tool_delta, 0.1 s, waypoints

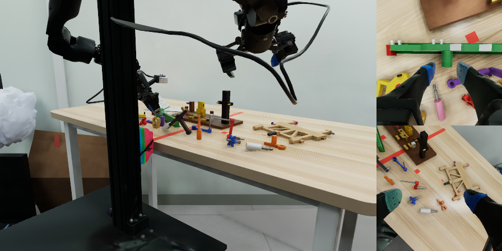R 157 27 659, 12 59 80, 96 -26 5, 95. L -120 196 968, 43 87 23, 46 1 -89, 34. Camera 230, 0 25 97, 100 0 0

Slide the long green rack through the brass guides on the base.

R500500500500501499500 L501501509498502501499
